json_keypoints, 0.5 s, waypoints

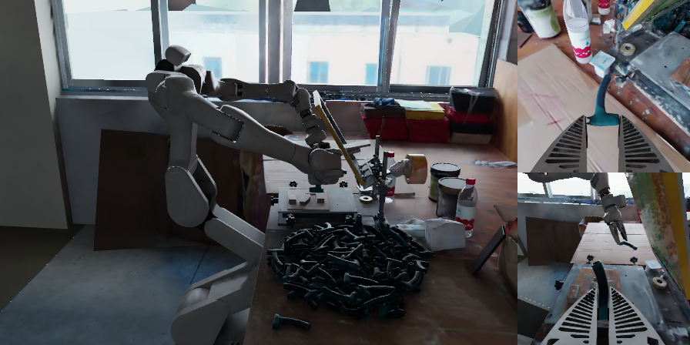R 243 -36 159, -9 86 -50, 99 12 3, 17. L 298 385 76, 43 -36 -83, -63 -78 1, 54. Base. Camera 200 -1748 809, -10 93 -34, 99 10 0
{"right": {"points": [253.3, -139.0, 218.9, 224.2, -37.7, 158.6, 261.3, -33.4, 159.5]}, "left": {"points": [245.7, 427.9, 174.9, 274.3, 356.0, 76.0, 320.8, 414.0, 75.2]}, "base": [0.0, 0.0, 0.000]}

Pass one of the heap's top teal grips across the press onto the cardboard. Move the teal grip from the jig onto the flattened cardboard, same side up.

{"right": {"points": [227.0, -125.8, 203.6, 209.0, -13.2, 164.6, 231.6, -12.2, 163.5]}, "left": {"points": [258.2, 448.1, 140.0, 298.4, 384.6, 41.1, 331.4, 439.3, 40.0]}, "base": [-0.7, -0.1, 0.000]}
